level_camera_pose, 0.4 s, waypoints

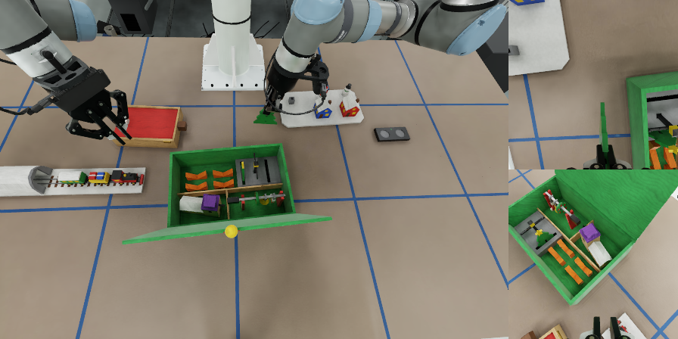R -283 454 284, 27 94 -20, -61 1 -79, 15. L 64 524 433, -21 98 0, -2 0 -100, 6. Camera 707, 4 91 42, 100 -5 0
R429614321527594480439501421015 L516631358479598500498500400006

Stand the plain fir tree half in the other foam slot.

R429614321527594480439501421016 L517627350481598507466500406000
